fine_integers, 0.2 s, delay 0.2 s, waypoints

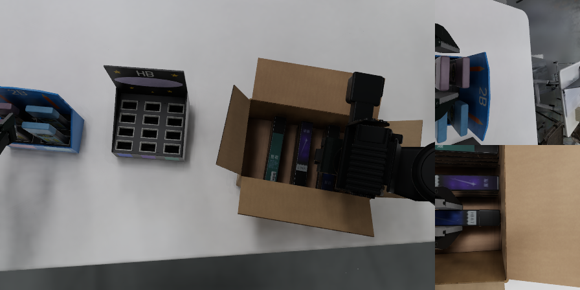R 479 -179 59, 19 -4 -98, -19 -98 0, 22. L 528 388 137, 72 -5 -69, -8 -100 -1, 52. Camera 326 28 803, 24 -1 -97, 0 -100 0
47897,-17934,5909,30946,-2906,3022,2241,52836,38841,13684,28657,-1271,12187,5244

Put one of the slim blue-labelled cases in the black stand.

47813,-17956,7193,30896,-2934,2968,916,52317,38821,14860,28656,-1272,12187,5243
